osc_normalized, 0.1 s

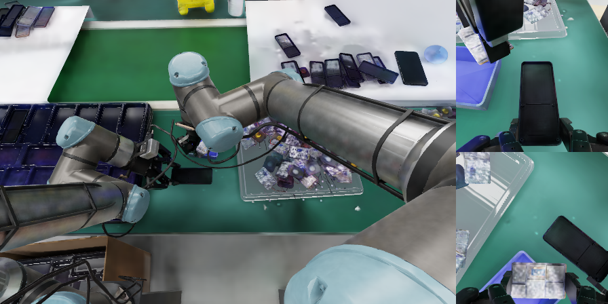R 432 67 89, 0 0 -100, -59 81 -1, 65. L 368 158 28, 0 -58 -81, -100 0 0, 52. Camera 69 -7 756, 46 1 -89, -1 -100 -1

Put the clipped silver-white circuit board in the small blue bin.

[0.083, -0.009, 0.015, -0.001, 0.000, 0.219, 0.43, 0.000, 0.000, 0.000, 0.000, 0.000, 0.000, 0.72]
